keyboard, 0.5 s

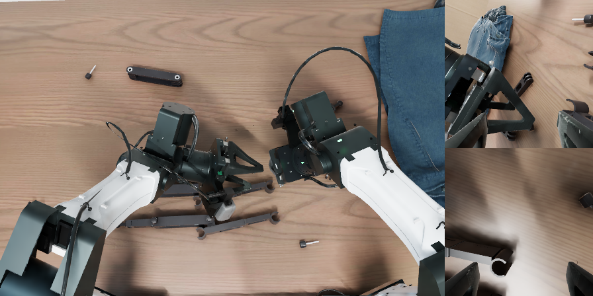R 111 821 262, -29 93 21, 92 21 33, 62. L 37 776 221, 92 38 -8, -38 83 -41, 52. Camera 907, -2 94 34, 100 2 0

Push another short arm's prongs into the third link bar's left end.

R> d49 f10 s9 k4 e18 l6 L> a1 x1
